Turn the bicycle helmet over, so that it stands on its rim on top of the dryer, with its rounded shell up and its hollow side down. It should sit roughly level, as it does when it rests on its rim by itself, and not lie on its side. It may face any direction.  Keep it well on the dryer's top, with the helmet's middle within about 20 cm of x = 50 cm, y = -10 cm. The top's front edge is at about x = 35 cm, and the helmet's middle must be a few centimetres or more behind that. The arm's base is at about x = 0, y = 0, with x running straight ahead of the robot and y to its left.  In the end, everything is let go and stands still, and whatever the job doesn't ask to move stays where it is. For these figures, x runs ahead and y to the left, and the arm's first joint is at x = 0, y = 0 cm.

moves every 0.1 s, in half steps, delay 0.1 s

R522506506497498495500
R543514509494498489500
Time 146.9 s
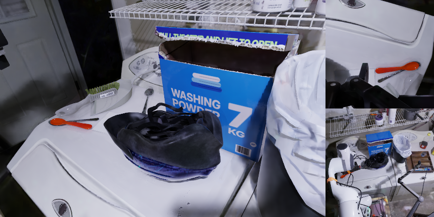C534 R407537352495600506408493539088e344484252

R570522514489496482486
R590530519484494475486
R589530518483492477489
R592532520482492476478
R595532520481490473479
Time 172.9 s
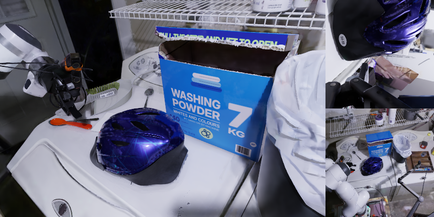C534 R434580373567533434529406483088e373477331

hold
hold
hold
hold
hold
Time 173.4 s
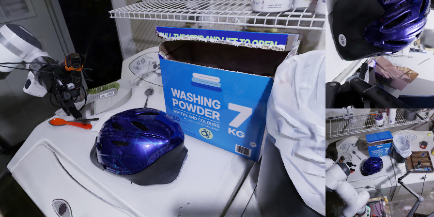C534 R434580373567533434529406483088e373477331

done
